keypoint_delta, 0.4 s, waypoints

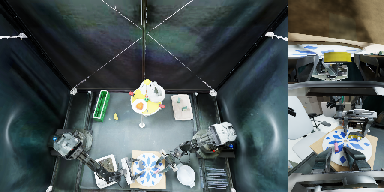R 98 1147 29, -76 30 -57, -60 1 80, 34. L -11 1146 49, 78 55 30, -35 -1 94, 67. Camera 1250, 1 90 43, 100 -1 0

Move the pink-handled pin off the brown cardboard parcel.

R500503499497498503502497495 L501498500500500501501499501
